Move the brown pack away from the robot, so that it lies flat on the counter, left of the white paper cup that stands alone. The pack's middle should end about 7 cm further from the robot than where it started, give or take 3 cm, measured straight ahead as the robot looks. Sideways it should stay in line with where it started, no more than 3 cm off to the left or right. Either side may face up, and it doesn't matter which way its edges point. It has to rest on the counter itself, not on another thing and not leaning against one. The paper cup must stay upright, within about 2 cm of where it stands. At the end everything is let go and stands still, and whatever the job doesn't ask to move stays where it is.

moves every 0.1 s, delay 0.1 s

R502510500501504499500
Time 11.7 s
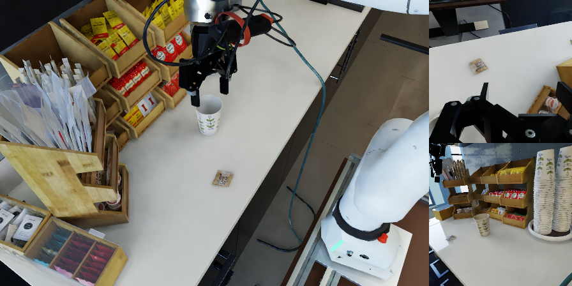C552 R496638383503592461432473432088e597571349

R503520500503509498500
R506534500505515497500
R509543499506519497500
R511537498506516497500
R514537499507517497500
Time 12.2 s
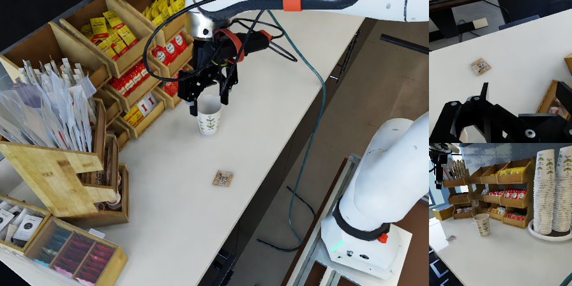C552 R496650383501593463422477441088e598571348

R514538500508519497500
R513532501508517498500
R514536501509518497500
R514538501509519497500
R513533502508517497500
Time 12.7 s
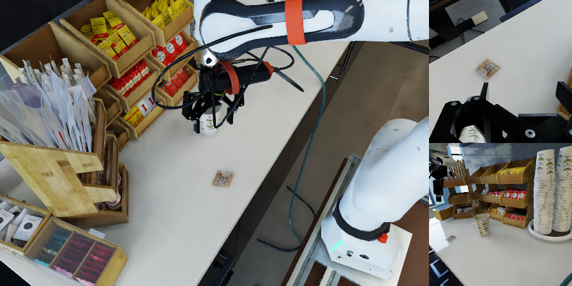C552 R498664383497595470411484457088e601572345

R513536502508518497500
R513538503509519497500
R512532503508517497500
R513535503508518497500
R512537503508519497500
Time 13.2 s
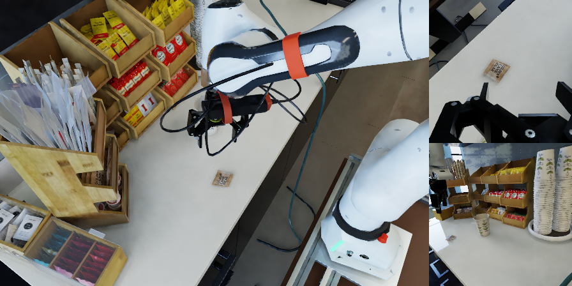C552 R500678382495597477404490476088e601572342

R511532504508517497500
R511535503508518496500
R509539504508519496500
R507534505507516497500
R507538505507517496500
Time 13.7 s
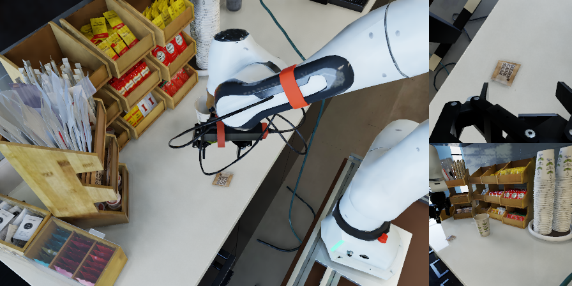C552 R502692382495599486400494496088e599572341

R506541506507519496500
R505536505506516496500
R505535504506515496500
R503532505505514496500
R502529505505514497500
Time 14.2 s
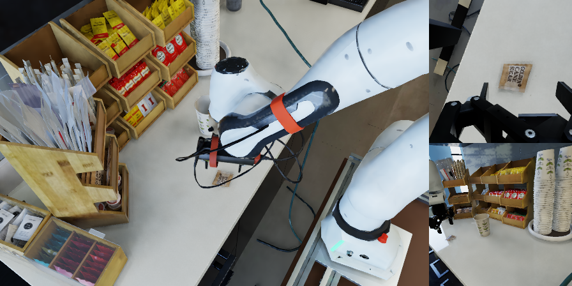C552 R503705382496600493401497515088e592571343

R502526505504512497500
R502519505503509498500
R501516504503508498500
R501513505503507498500
R501512504503506498500
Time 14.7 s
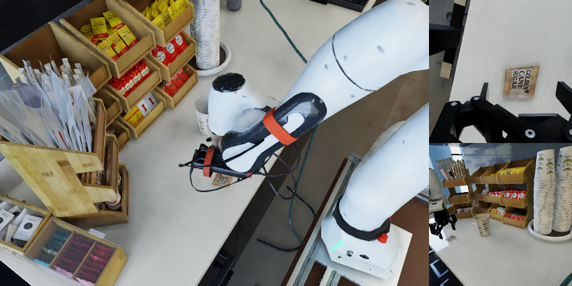C552 R504712382498600497403499526088e586571346

R501511504503506499500
R501511504503505499500
R502511504502505499500
R502510503502505499500
R502507503502504499500
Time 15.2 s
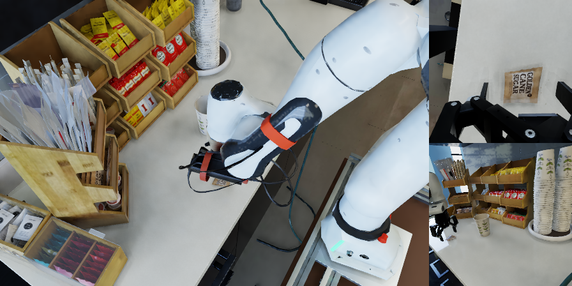C552 R504716383499600498405499531088e583571348

R501504503502502499500
R501502503
R501501504
R501500504
R501500504
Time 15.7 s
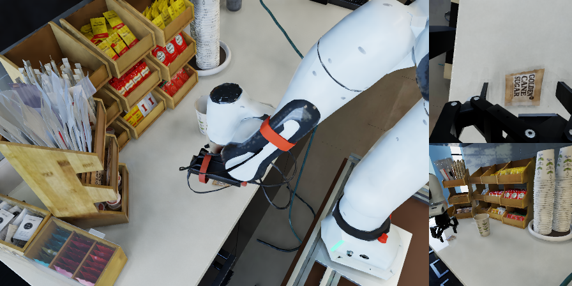C552 R504717383499600499405500532088e582571349

R501500503
R501500502
hold
hold
hold
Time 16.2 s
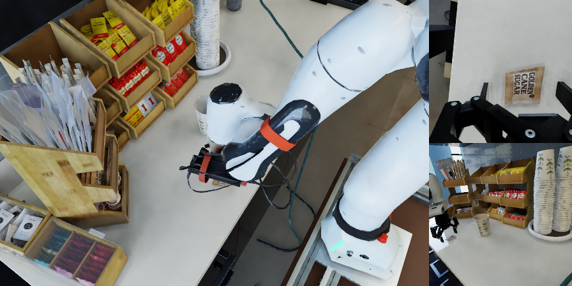C552 R504717383500600500406500533088e581571349

hold
hold
hold
R499500499500500500487
R499499498500501500487
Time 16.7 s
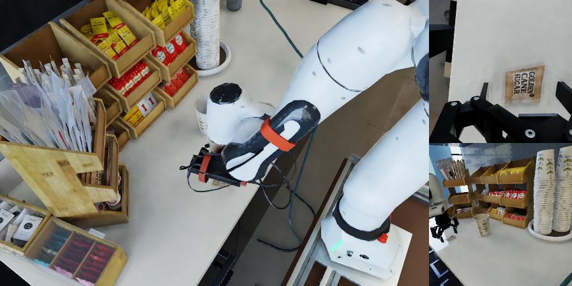C552 R504717383500600500406500533086e581571349

R499499498500501500476
R499499499500500500486
R499499499500500500478
R499499500500500500486
R499499500500500500483
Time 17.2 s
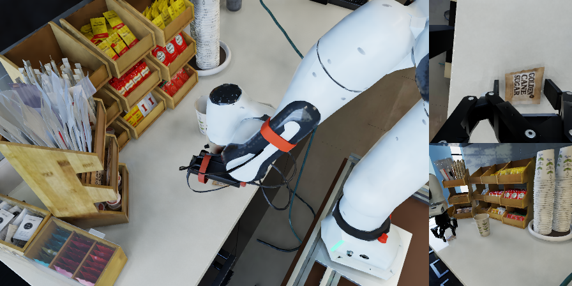C552 R504717383500600500406500534057e581571349

R500499500500500500488
R500499500500500500460
R501498499499500500460
R501497499499500500460
R501497499499500500460
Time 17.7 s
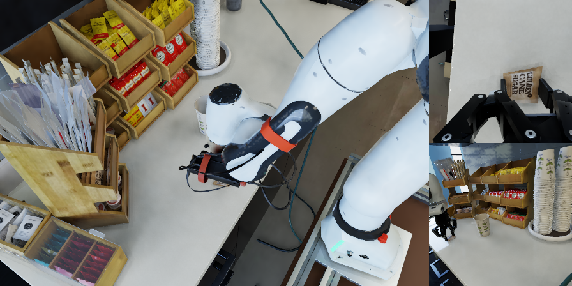C552 R504717383500600501406499534046e582571348

R501497499499500500460
R501497499
R501497499
R501497499
R501497499
R501491499
R501485499
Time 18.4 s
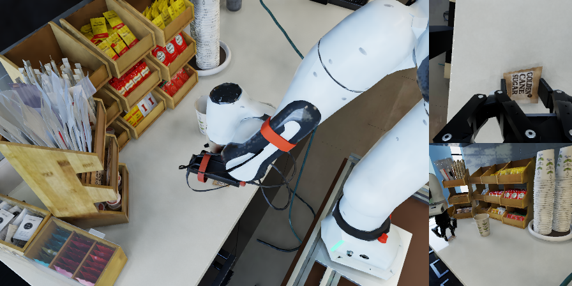C552 R504716383499600500406500534045e583571348

R499481500
R496479501
R494482501
R493485501
R494491500
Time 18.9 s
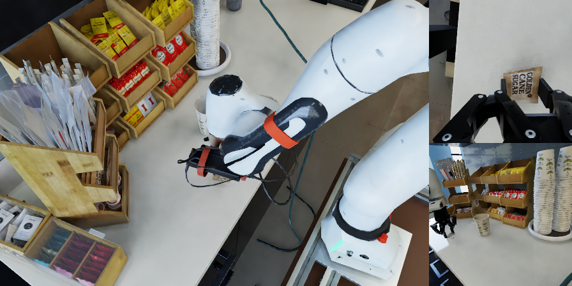C552 R503710384499600501406499534045e586571344

R495495499
R497498498
R497499497
R498499497
R497499497
R497499497
R497499497
R497499497
R497499497
R497499498
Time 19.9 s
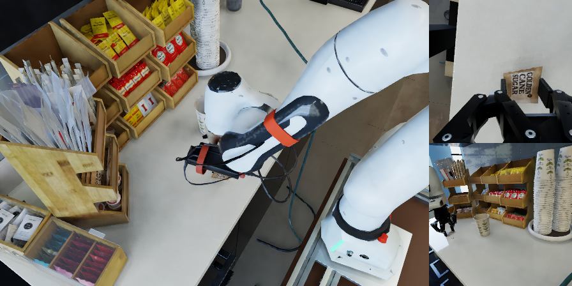C552 R503709384500600501406499534045e587571344

R498500499
hold
hold
hold
hold
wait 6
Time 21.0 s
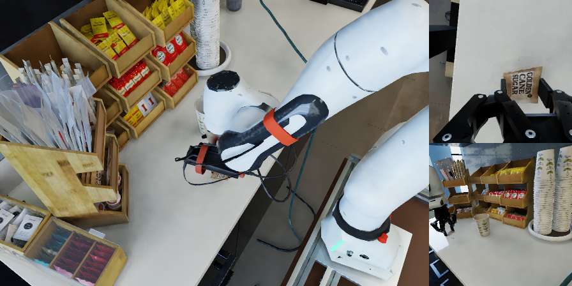C552 R503709384500600500406500533045e587571344

hold
hold
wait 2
R489500506
R479501513
R470503519
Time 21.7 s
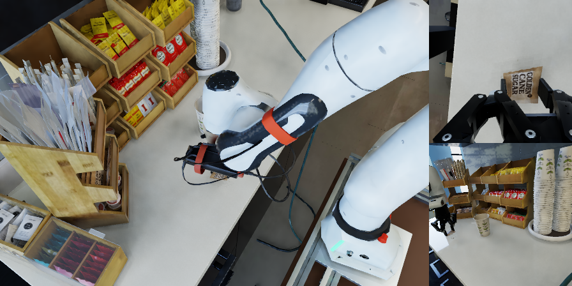C552 R501709384499600499406500533045e585571346

R465507524
R466516525
R468523524
R476526517
R484525511
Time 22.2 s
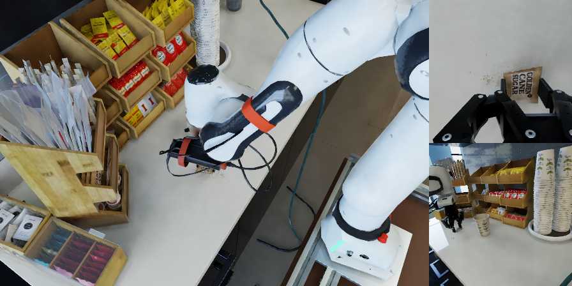C552 R490712391500600499405500532045e576572356

R490518507
R494512505
R496505505502501501521
R497502504503501501521
R499502504503501501521
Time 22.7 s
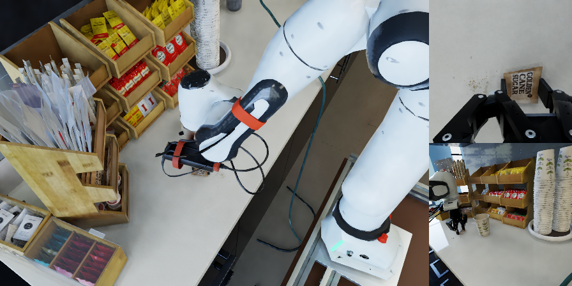C552 R488717392500600498405501532051e570574362

R499502504503501501516
R499502504502502501507
R499501504
R499501504
R499501504
R499501503
R499501503
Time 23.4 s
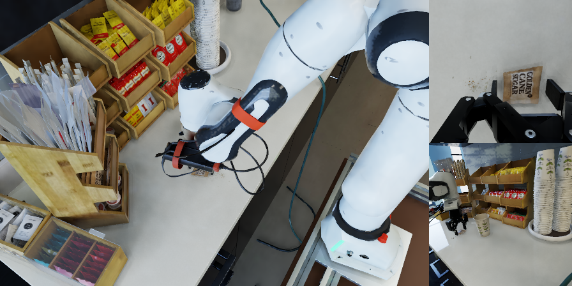C552 R488717392500600498406501533067e570574362

R499501503
R500501503
R500494502
R500488502
R500473502
R501460502
